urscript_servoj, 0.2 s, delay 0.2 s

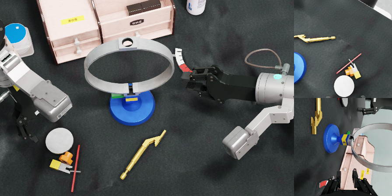R joints 36 52 -65 -82 -39 -26 -3, 493 -84 92, 49 78 -39, 24 31 92, 25. L joints -89 23 127 -46 -30 -43 -68, 467 203 71, -27 -21 -94, -61 79 0, 66. Camera 95 78 860, 44 -8 -89, -19 -98 0
servoj([0.6297, 0.9040, -1.1327, -1.4374, -0.6723, -0.4462, -0.0513]) # right
rq_move(166) # right
servoj([-1.5574, 0.4024, 2.2092, -0.8082, -0.5300, -0.7575, -1.1836]) # left
rq_move(22) # left

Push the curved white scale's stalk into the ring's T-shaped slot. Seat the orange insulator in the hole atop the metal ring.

servoj([0.7911, 0.8619, -1.1765, -1.3904, -0.7959, -0.5461, 0.1483]) # right
rq_move(168) # right
servoj([-1.5680, 0.3951, 2.2398, -0.8090, -0.5508, -0.7647, -1.1686]) # left
rq_move(21) # left
